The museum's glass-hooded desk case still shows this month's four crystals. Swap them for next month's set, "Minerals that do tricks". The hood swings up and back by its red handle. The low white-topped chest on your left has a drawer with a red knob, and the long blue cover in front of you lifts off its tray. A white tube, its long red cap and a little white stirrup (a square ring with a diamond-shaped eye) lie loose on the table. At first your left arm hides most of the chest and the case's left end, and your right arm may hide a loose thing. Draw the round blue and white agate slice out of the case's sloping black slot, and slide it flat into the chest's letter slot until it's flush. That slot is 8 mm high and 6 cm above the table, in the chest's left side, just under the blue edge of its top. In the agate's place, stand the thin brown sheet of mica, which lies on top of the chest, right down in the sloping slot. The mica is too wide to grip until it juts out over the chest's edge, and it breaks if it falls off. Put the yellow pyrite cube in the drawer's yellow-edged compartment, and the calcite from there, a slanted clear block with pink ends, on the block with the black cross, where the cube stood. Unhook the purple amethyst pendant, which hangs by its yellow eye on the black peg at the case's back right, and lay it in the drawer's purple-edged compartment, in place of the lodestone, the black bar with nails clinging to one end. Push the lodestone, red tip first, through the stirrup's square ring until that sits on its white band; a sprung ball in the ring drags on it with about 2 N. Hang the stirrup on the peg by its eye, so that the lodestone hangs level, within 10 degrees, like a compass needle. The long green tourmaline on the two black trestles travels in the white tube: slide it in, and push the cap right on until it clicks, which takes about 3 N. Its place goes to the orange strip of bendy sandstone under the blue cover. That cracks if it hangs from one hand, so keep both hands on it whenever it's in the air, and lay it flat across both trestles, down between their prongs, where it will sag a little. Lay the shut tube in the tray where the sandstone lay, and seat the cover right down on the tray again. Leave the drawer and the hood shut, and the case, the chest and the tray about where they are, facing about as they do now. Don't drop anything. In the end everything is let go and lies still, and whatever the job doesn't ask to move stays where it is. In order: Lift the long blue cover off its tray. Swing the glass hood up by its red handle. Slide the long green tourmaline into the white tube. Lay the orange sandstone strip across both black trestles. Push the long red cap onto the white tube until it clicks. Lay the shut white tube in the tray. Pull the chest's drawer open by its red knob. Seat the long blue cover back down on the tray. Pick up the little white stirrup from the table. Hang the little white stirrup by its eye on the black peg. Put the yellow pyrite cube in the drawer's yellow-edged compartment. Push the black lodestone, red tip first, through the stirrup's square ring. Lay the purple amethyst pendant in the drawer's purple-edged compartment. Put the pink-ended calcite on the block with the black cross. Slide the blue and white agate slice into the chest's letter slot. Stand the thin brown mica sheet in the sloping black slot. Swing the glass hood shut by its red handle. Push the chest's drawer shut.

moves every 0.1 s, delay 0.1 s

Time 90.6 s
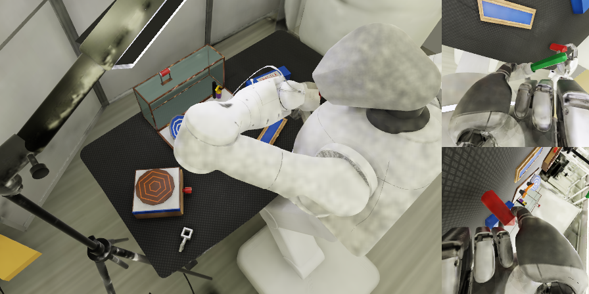C559 R600738470420553473513472405033e696657429 L568703408506591540590478539031e492627333

R459484496480491501490e479499525
R456478491480488502490e477499524
R454471486480486503490e474497525
R454463482480485503490e473494524
